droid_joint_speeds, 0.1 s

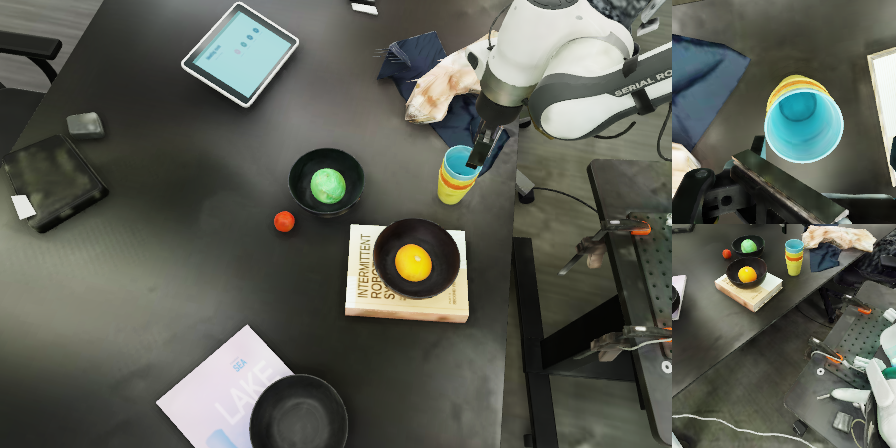R joints 5 13 -23 -129 10 143 -8, 517 -166 202, 4 1 -100, 30 95 2, 89. Camera 749 396 976, 3 -44 -90, -100 -7 0

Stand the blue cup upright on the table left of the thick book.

[-0.04, 0.10, 0.05, -0.02, 0.11, 0.12, -0.11, 0.00]
